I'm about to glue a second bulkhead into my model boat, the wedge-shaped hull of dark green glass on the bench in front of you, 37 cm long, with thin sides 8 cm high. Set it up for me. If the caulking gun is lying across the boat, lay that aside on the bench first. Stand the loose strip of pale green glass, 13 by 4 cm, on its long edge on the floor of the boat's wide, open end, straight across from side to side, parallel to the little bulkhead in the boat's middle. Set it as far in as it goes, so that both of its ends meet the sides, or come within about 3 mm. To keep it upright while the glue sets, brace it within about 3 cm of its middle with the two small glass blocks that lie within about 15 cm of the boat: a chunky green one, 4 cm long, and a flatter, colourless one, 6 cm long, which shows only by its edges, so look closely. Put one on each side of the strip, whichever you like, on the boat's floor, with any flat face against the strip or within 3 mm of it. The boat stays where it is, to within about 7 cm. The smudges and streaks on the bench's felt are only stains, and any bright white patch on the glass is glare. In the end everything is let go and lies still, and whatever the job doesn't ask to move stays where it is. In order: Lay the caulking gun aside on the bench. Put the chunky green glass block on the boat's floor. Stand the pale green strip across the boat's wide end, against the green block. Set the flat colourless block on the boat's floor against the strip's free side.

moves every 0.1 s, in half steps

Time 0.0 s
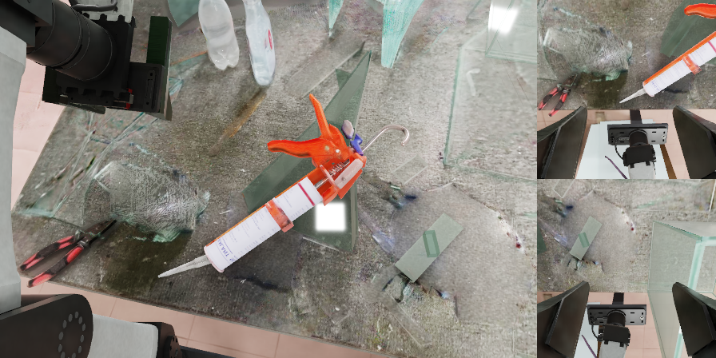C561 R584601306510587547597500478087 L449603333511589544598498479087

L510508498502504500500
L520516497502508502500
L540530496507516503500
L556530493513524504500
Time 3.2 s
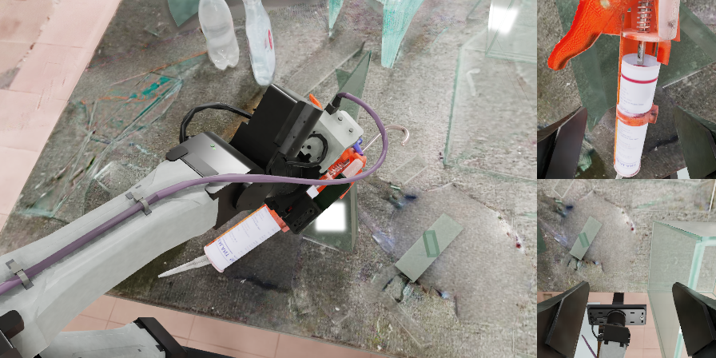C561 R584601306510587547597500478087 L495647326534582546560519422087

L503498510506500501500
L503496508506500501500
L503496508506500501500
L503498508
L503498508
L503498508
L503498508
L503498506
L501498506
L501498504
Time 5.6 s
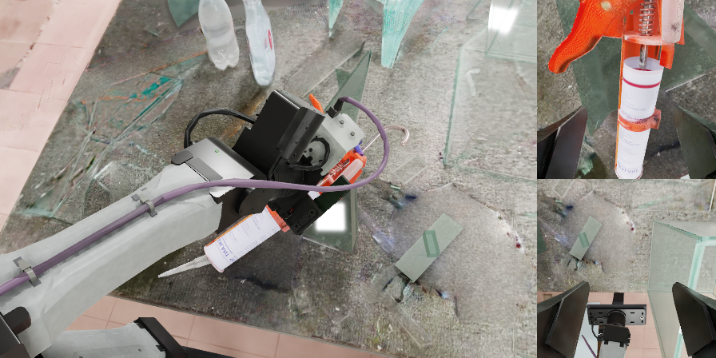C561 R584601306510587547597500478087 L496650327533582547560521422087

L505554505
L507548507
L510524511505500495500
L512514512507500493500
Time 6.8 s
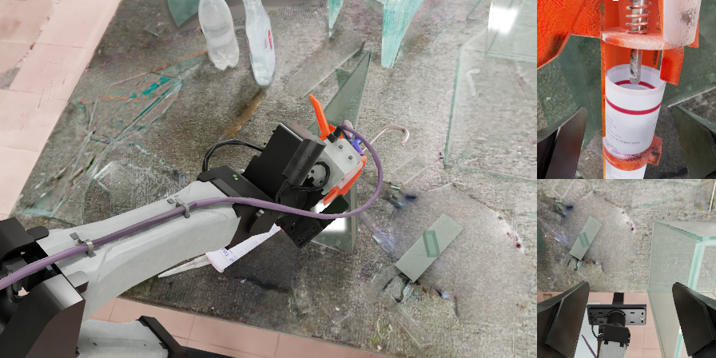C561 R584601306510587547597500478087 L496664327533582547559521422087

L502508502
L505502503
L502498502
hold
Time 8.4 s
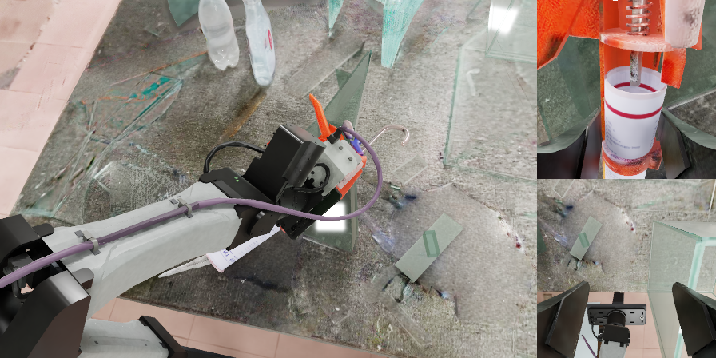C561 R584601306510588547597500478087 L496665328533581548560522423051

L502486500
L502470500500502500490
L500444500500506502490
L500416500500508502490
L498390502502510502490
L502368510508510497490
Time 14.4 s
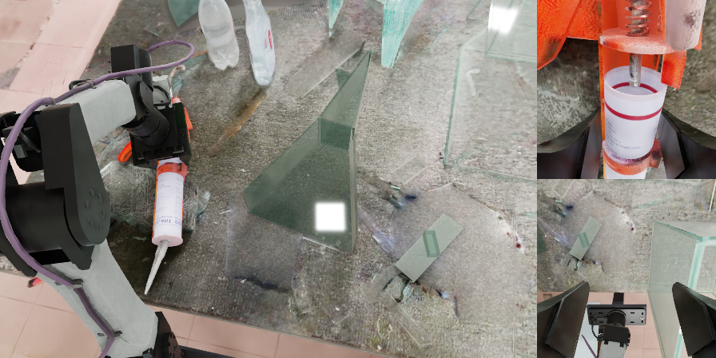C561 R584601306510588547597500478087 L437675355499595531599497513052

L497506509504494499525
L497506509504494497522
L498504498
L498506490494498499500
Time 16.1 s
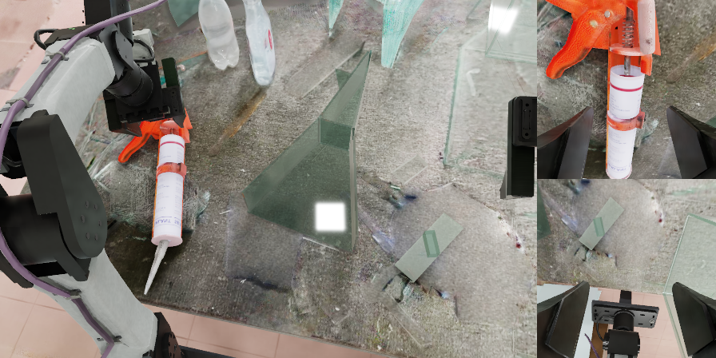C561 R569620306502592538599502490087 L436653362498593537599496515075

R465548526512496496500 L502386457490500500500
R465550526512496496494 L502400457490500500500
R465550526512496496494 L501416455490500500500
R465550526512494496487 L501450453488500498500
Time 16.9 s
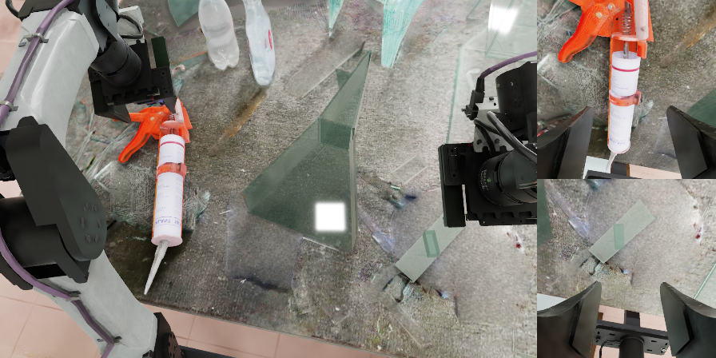C561 R555642308498593536600502501060 L436642361498594534599496515075

R468558527510496497489 L501502465492500499500
R476560526510498497490 L500494472
R486560524508500499500 L499484478
R495550523508502499500 L499478482
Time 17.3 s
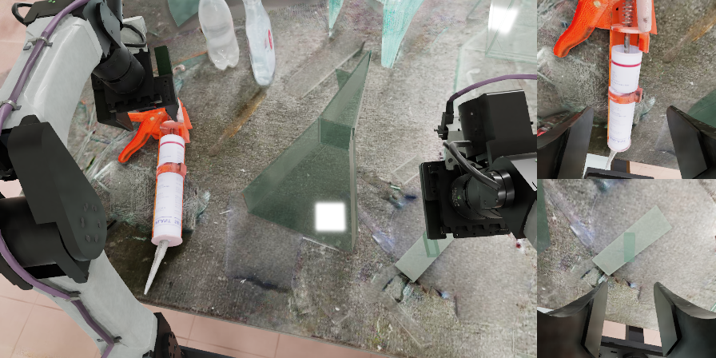C561 R551653309497593536600501504048 L436645359499595532599496515075

R499540522508504499500 L499478482
R499532522510502498500 L499478482
R501528518508502499500 L499478482
R500524514506502497500 L499478482
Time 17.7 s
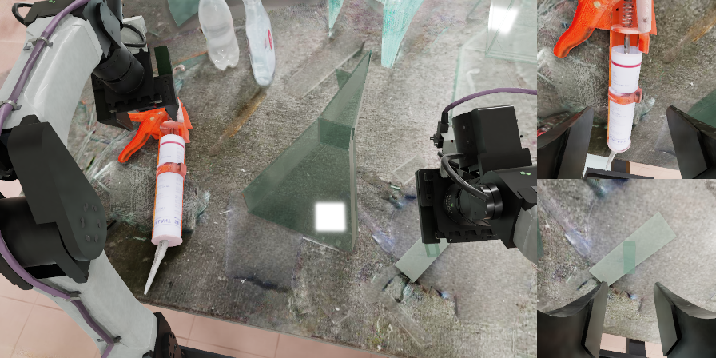C561 R551659310497592538600501504048 L436645359499595532599496515075

R500520514 L499478482
R500516512 L499478482
R500516510 L499478482
R501518508 L499482482
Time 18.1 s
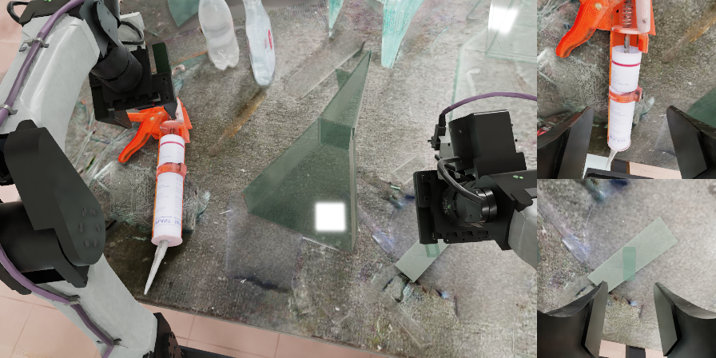C561 R551661311498592539600501503048 L436643359498594534599496515075

R501520506 L500492484
R501516506 L500498486
R501508506 L500500486
R501504508 L500500486
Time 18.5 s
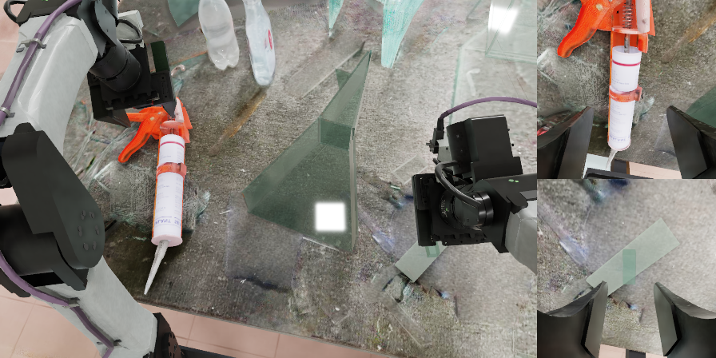C561 R551663311498592539600501503048 L436642359498594535599496515075

R501502506 L500500486
R501502504 L500500486
R501502504 L500500486
R501504504 L500500488
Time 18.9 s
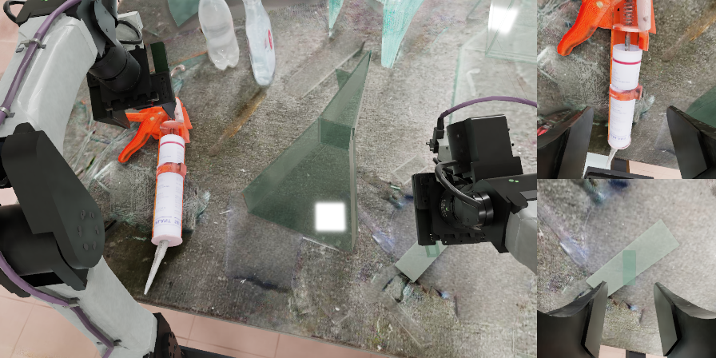C561 R551663311498592539600501503048 L436642358498594534599496515075

R501504504 L501498492
R501504504 L501498496
R500504502
R500504502
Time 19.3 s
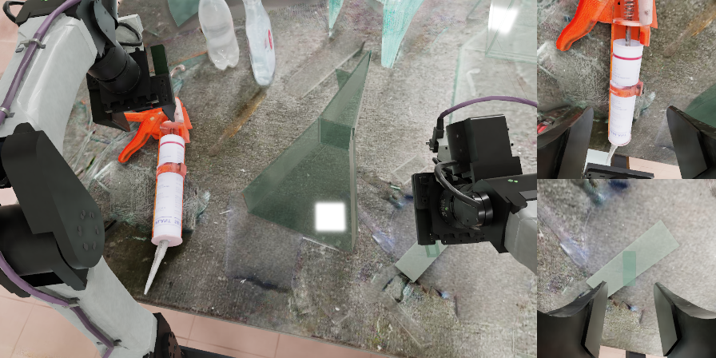C561 R551663311498592540600501503048 L436642357498595532599496515075

L500496502
L500496502
L500496502
L500496502
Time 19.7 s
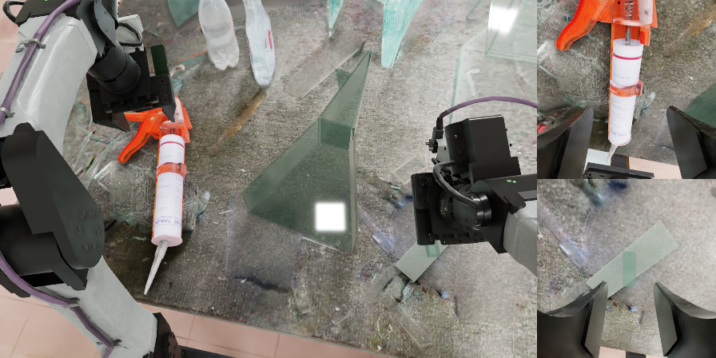C561 R551663311498592540600500503048 L436642357499595532599496515075

L500496502
L500496502
L500496502
L500496502
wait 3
R500510500
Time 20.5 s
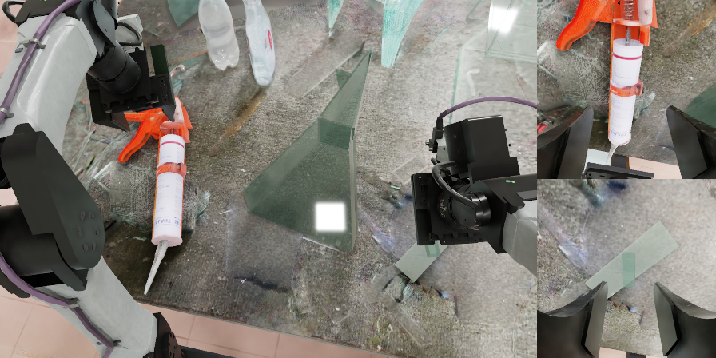C561 R551663311499592540600500503048 L436642357498595532599496515075

R500520500
R498532500
R498532502
R497528507
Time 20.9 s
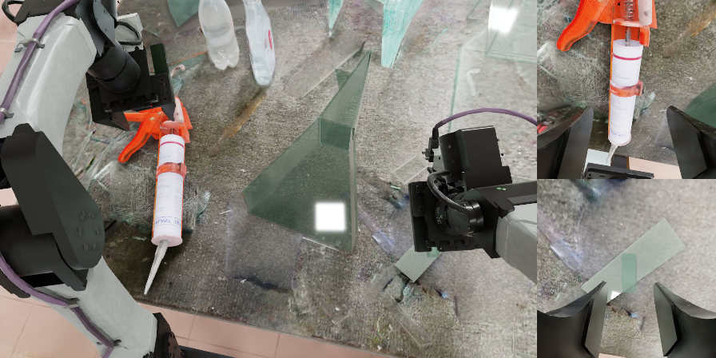C561 R551669310499593538600500503048 L436642357498595532599496515075

R498520510
R498512510506500501500
R500510510
R499510508
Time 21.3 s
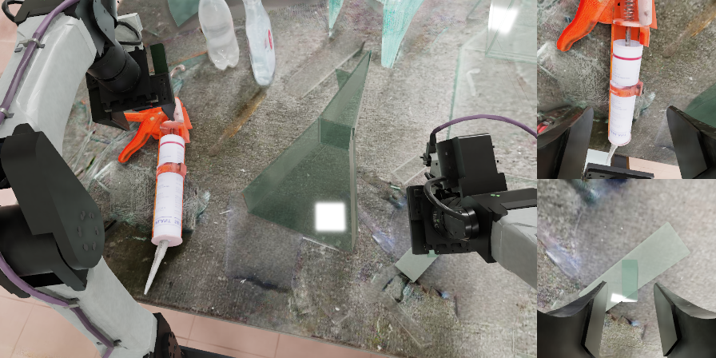C561 R551672311499592539600500503048 L436642357498595532599496515075

R499510506
R501512506
R501512504
R501508504
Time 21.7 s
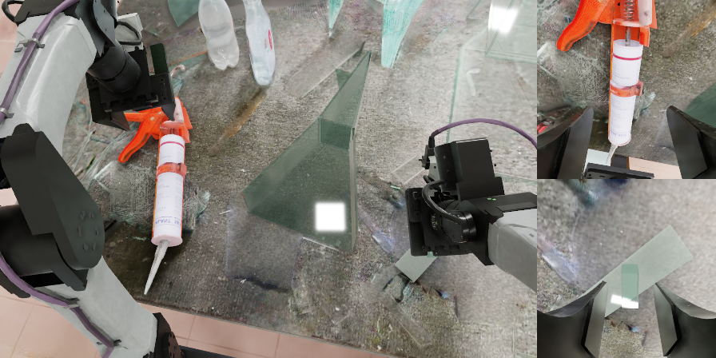C561 R551674311499592539600500503048 L436642357498595532599496515075

R501502504
R499498506
R499498504
hold
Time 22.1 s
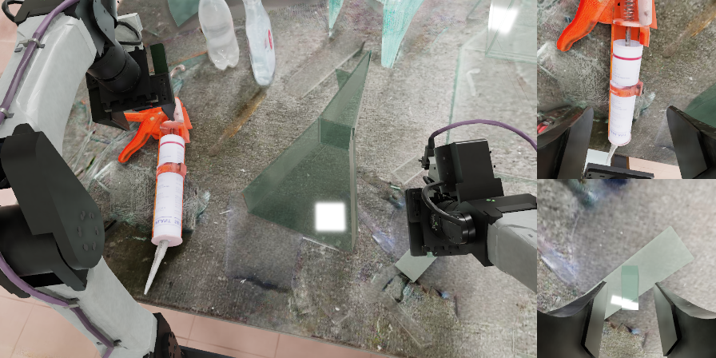C561 R551674311499592540600500503048 L436642357498595532599496515075

hold
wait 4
R500498502500500500460
R500498502500500500460
R500498502500500500474
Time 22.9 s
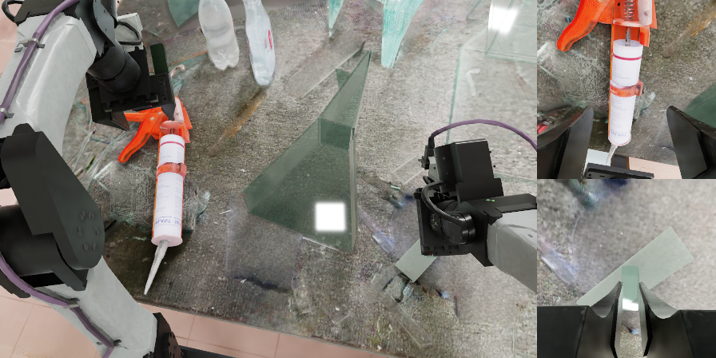C561 R551674311499592540600500503016 L436642357498595532599496515075

R500498502500500500491
R500498502500500500491
R500498502500500500491
R500486502
R500472502
R500444502
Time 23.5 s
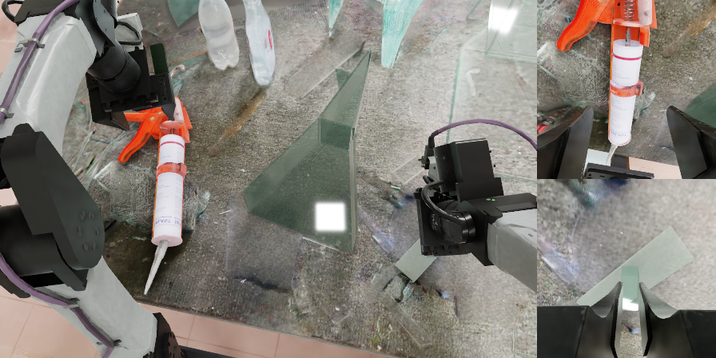C561 R551674311499592540600500503016 L436642357498595532599496515075

R500418502
R498398500
R499390494
R486400490498490500490
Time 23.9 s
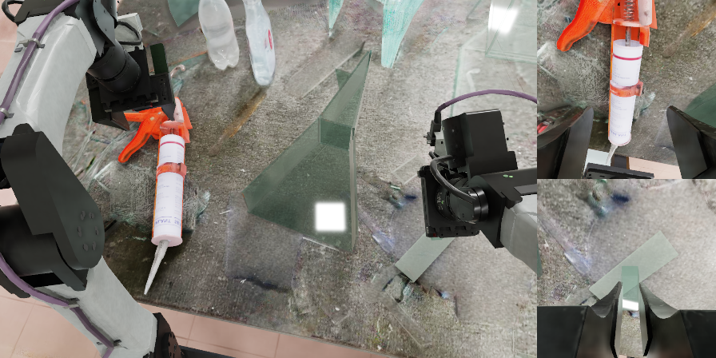C561 R550660314498591542600500503016 L436642357498595532599496515075

R474408488494480499490
R452428491494466499490
R437442498494456499490
R427462501494448499490
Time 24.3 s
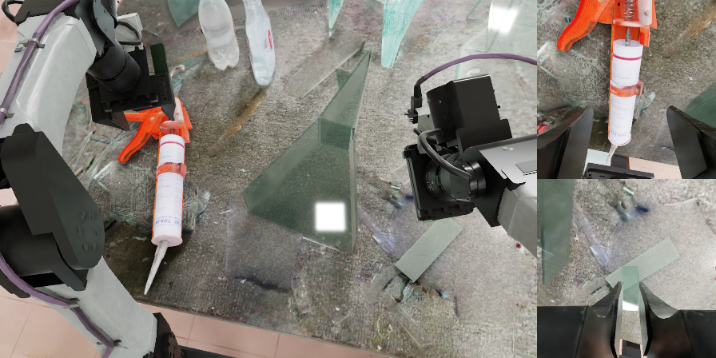C561 R543649317494590543599499517016 L436642357498595532599496515075

R424474506492444499490
R422478508492444499490
R421476512494442501490
R421474512496442501490
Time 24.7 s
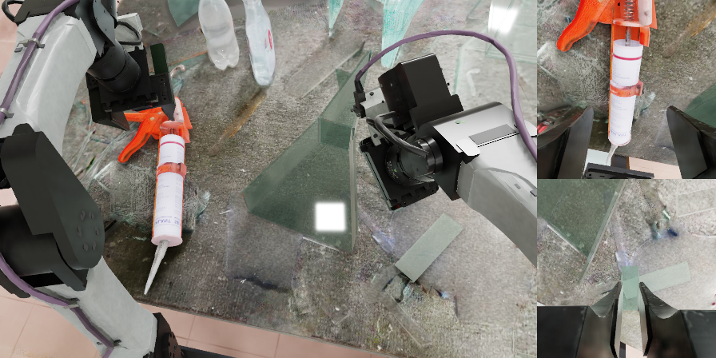C561 R530647321484591538591498542016 L436642357498595532599496515075

R421474512496440503490
R421474512494440501490
R421476512494440501490
R421476510494440501490
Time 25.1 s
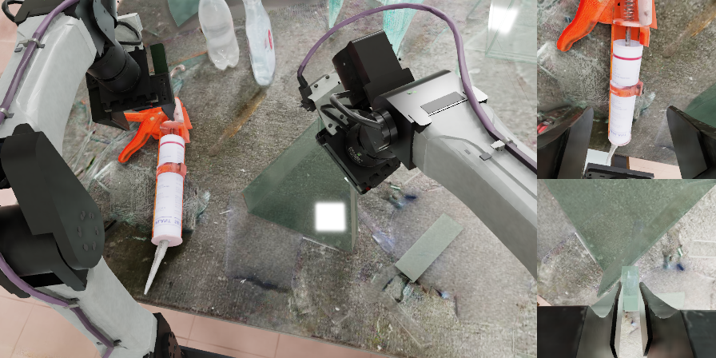C561 R518644326475591533576498565016 L436642357498595532599496515075

R422478506494438501490
R424480506494438501490
R424482504494438501490
R437506500492446501490
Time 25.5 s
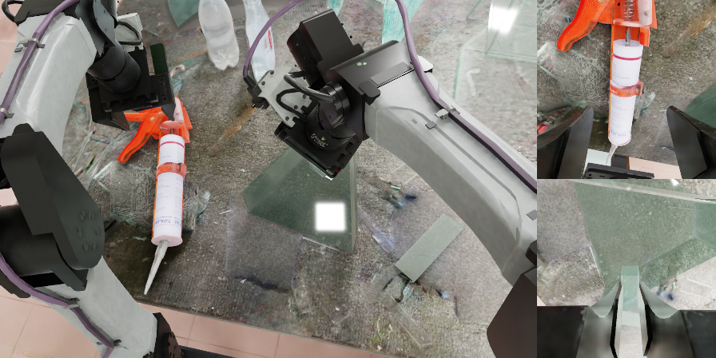C561 R505642332467591526555497583016 L436642357498595532599496515075

R448528494492454501490
R474556490490468502490
R487570492492478501490
R495576497494486503490
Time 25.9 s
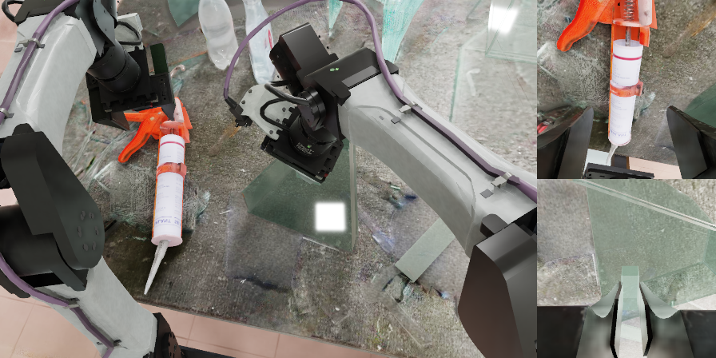C561 R501650331466593518544499590016 L436642357498595532599496515075

R494582503497490505490
R493578509501492506490
R492572513501494508490
R492562513503494508490
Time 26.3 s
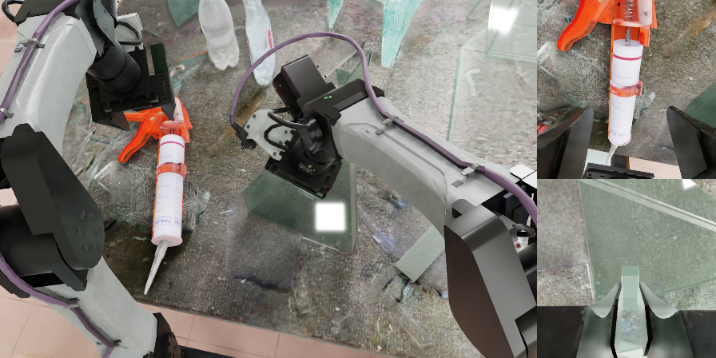C561 R501663331467593516542500591016 L436642357498595532599496515075

R492554515503494508490
R494538511501494508490
R496532511501494508490
R497528509499496508490
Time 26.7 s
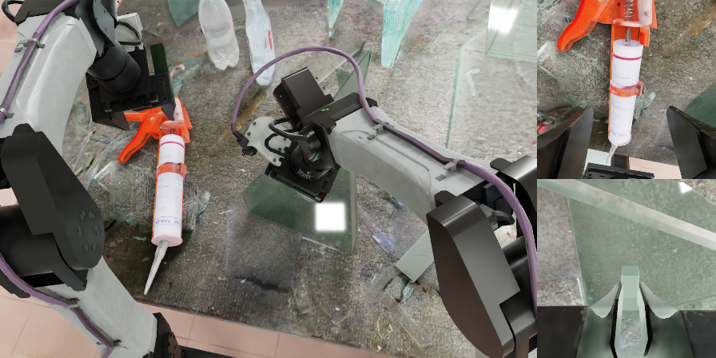C561 R501668333466592517541498591016 L436642357498595532599496515075

R501530504499496506490
R502528500497496505490
R502526498497496505490
R502526498497496505490
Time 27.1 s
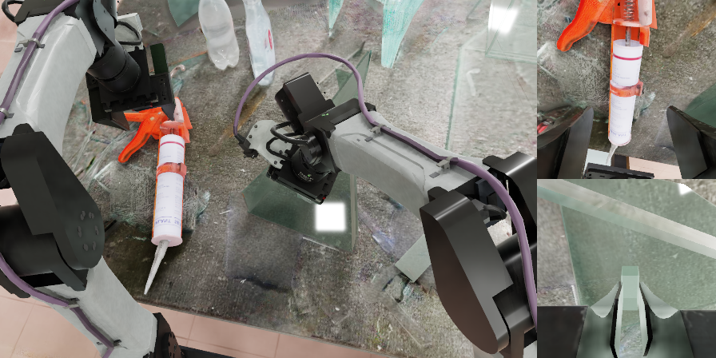C561 R501671333466592518541498591016 L436642357498595532599496515075

R502522498497496505490
R502524498497496505490
R502522498497496505490
R503520495497496505490
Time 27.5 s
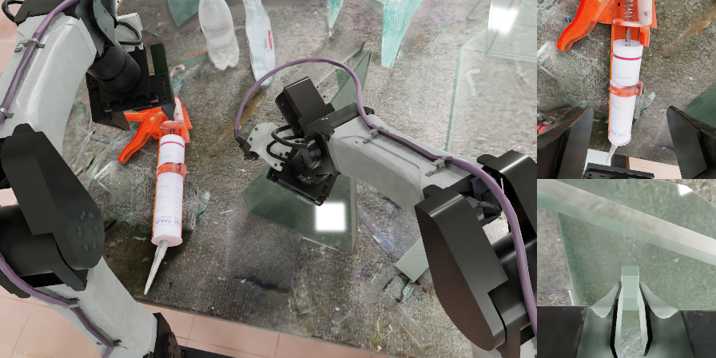C561 R500673334465592518541498591016 L436642357498595532599496515075

R503516495495496505490
R503512495495496505490
R501510496497496505490
R501508496497496505490
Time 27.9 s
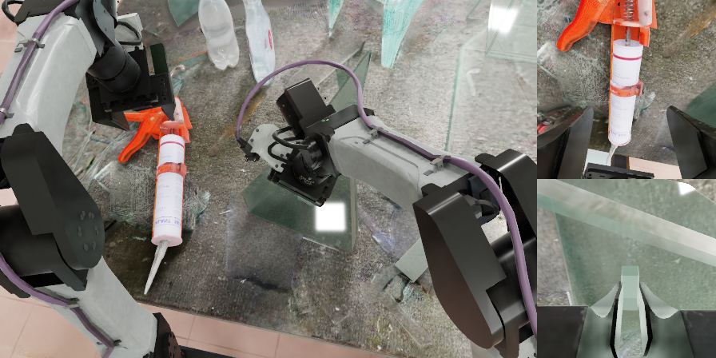C561 R501674334465592518542498591016 L436642357498595532599496515075

R501508494497496505490
R501508494495496505490
R503508493495496505490
R501508494495496505490
R501508494495496505490
R503508493495496505490
R503508493497496505490
R503508493496496503490
R503508493494496503490
R503506493494496503490
R503506493494496503490
R503506493494496503490
R503506493494496503490
R503506493494496503490
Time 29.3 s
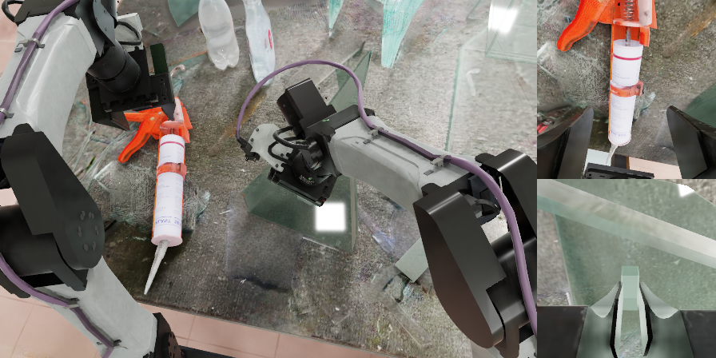C561 R500674334464592518541498591016 L436642357498595532599496515075

R503506491496496503490
R503506491
R503506493
R503506491
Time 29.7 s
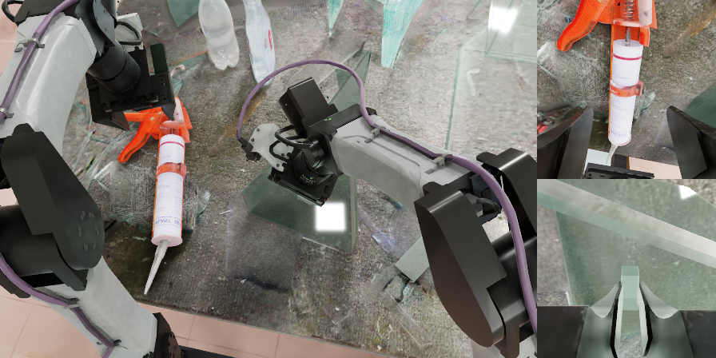C561 R500674334463591517540499592016 L436642357498595532599496515075

R503506491496500501514
R503506491496500501514
R503506491496500501511
R503506493
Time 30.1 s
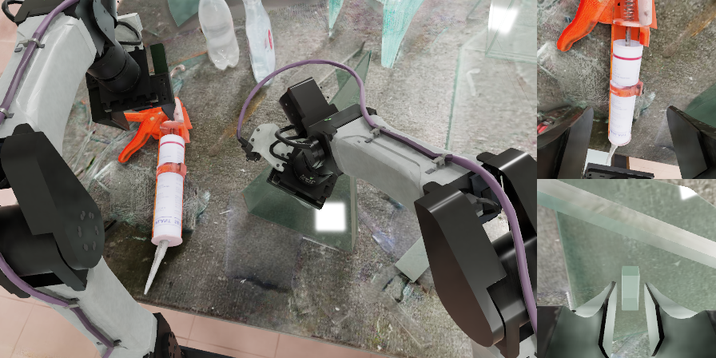C561 R500674334463591517540499592029 L436642357498595532599496515075

R503506493
R503506493
R503492493
R503478493
R503452493
R501426494
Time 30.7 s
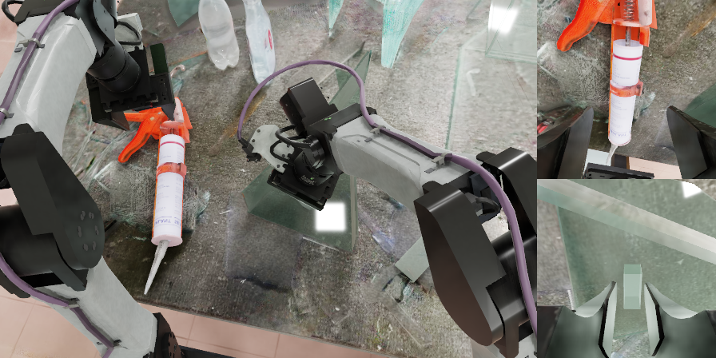C561 R501674333464592515540501592029 L436642357498595532599496515075

R497400494
R495382491
R496370484
R495362483
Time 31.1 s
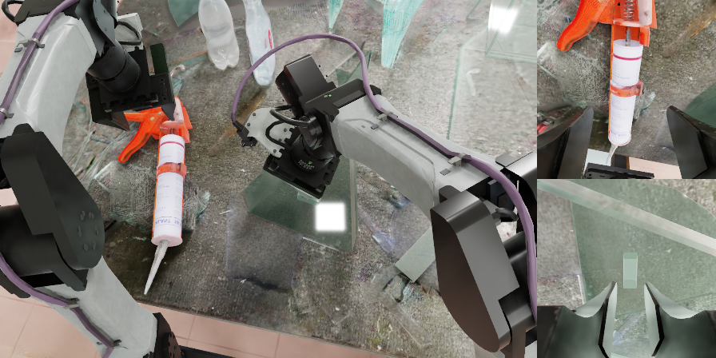C561 R500663334464592515540501592029 L436642357498595532599496515075

R499364478
R502368475502500500500
R524398458501484494505
R542422443502470488505
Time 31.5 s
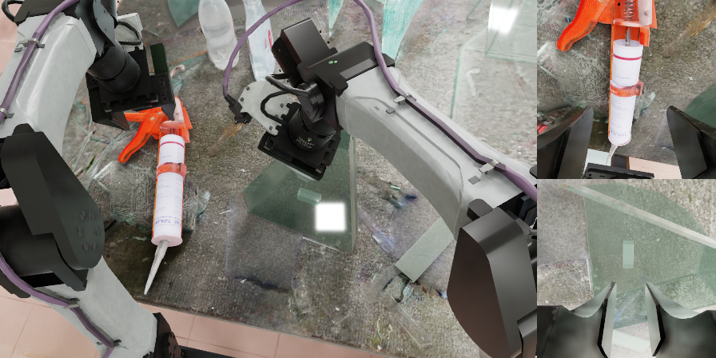C561 R501649334464592515537500593031 L436642357498595532599496515075

R560452430503456481509
R566470431505450481506
R572488430505446477509
R573496436507446477506
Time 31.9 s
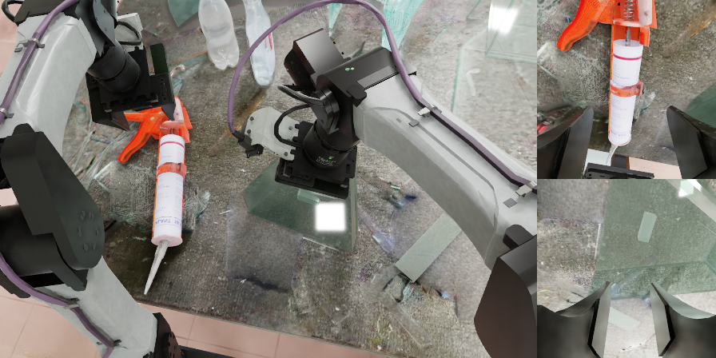C561 R508648324468595507514498599042 L436642357498595532599496515075

R576494442509446476509
R576492444509444476505
R577490448511444478508
R579492447510444476506
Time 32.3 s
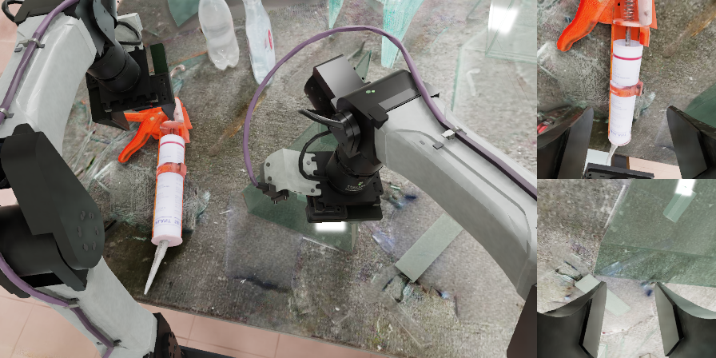C561 R517651317476597501488495599052 L436642357498595532599496515075

R581496445510444476509
R579496445508444474506
R579498445508444474509
R577498448508444474506
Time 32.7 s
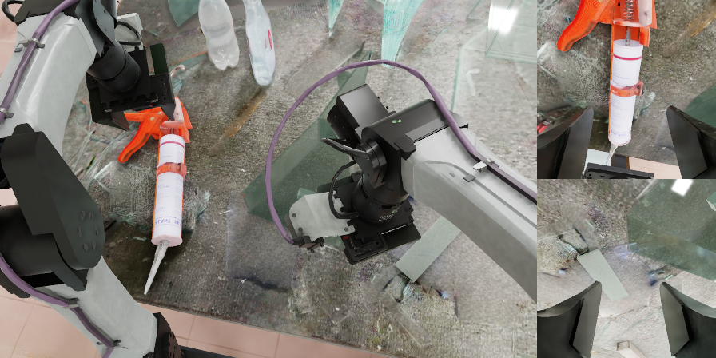C561 R527653309485599499462495592063 L436642357498595532599496515075

R579502445508444474508
R579504447508444474505
R567520459509452476506
R551532474509462480500
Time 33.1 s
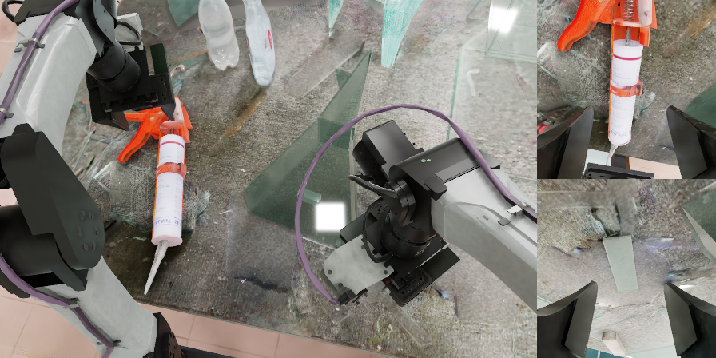C561 R537658301494600496440500580071 L436642357498595532599496515075

R535530489510474486500
R521526503511484492500
R514518512514492496500
R510516513512494496500
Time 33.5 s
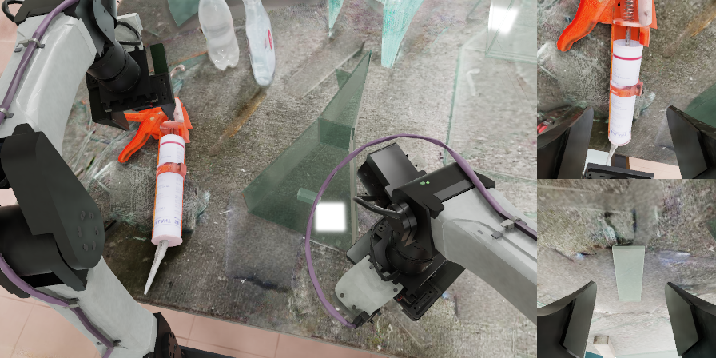C561 R539664299497600496434501575071 L436642357498595532599496515075

R509514509510498497500
R511512506507498495500
R512510502505500495500
R512512500505500493500
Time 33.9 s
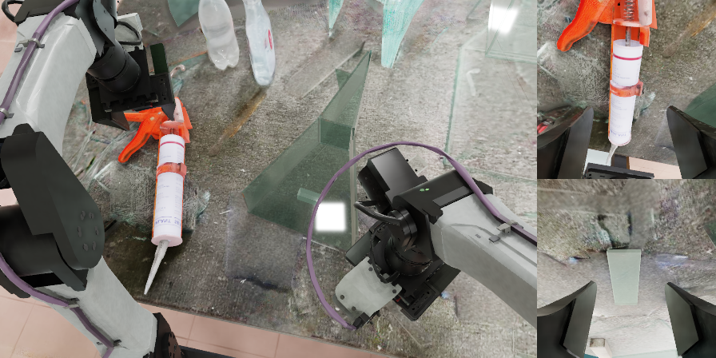C561 R539666300496600499433498574071 L436642357498595532599496515075

R512516500503500493500
R512518498503500493500
R512514498503500493500
R512506498503500493500
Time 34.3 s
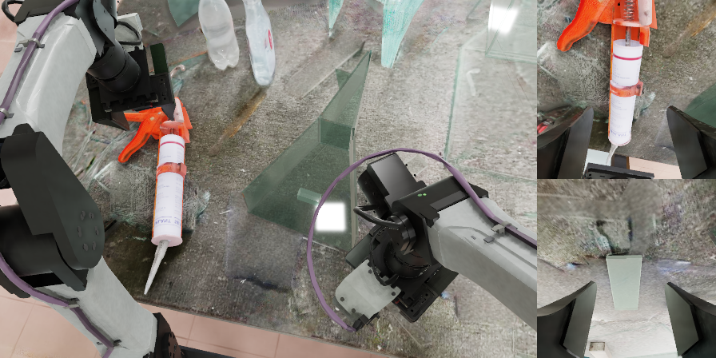C561 R539669300496600499433498574071 L436642357498595532599496515075

R512502500503500493500
R512500498501500494500
R514500496501500494500
R514500496501500494500
R514498496501500494500
R514500496501500494500
R514500496501500494500
R514500496501500494500
R513500494501500494500
R513498494501500494500
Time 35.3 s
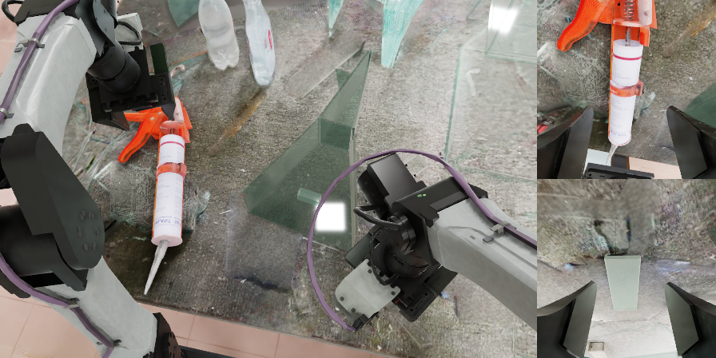C561 R539669300496600500433498574071 L436642357498595532599496515075

R512498496501500494500
R510496497
R510496497
R510496497
R510496497
R510496497
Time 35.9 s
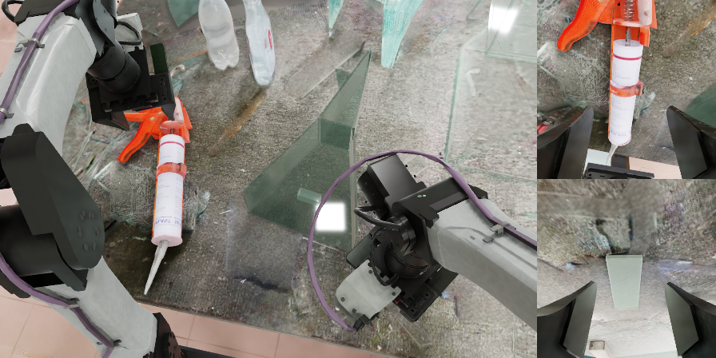C561 R539669300497600500433498574071 L436642357498595532599496515075

R508498497
R506498497
R504496497
R502496498
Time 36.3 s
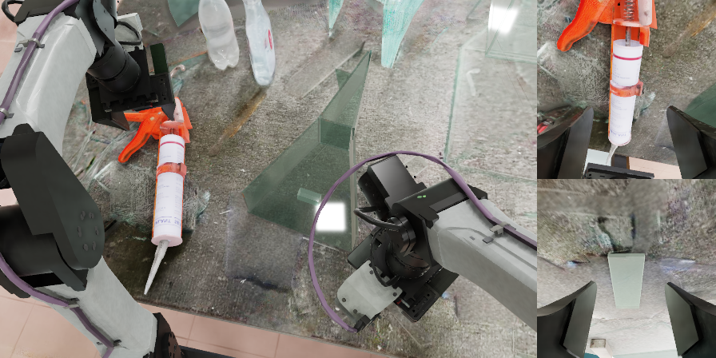C561 R540669300499600500433499574071 L436642357498595532599496515075

R501496496
R501496496
R502496498
R501496496
R501496496
R501496496
R501496496
R501496496
R502504498
R502514498
R502522500
R501526506
